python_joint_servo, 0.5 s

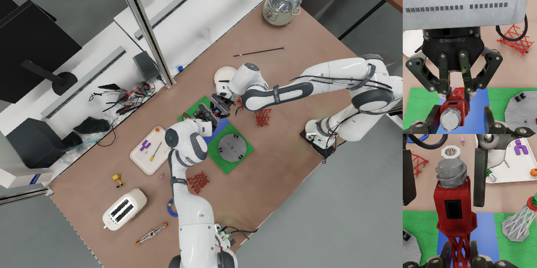R joints 13 25 27 -100 31 141 -76, 537 -4 246, -2 60 -80, 100 4 0, 22. L joints -23 15 -15 -101 -36 133 77, 525 33 319, -1 -61 -79, -100 1 0, 48. Camera 409 205 1181, 10 -9 -99, -68 -74 0
right.servo_j([0.227, 0.433, 0.472, -1.746, 0.536, 2.463, -1.329])
right.gripper.move(0.022)
left.servo_j([-0.407, 0.266, -0.261, -1.764, -0.631, 2.326, 1.342])
left.gripper.move(0.048)

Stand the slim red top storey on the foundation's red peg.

right.servo_j([0.226, 0.433, 0.472, -1.746, 0.536, 2.463, -1.329])
right.gripper.move(0.000)
left.servo_j([-0.407, 0.305, -0.274, -1.728, -0.581, 2.355, 1.300])
left.gripper.move(0.049)
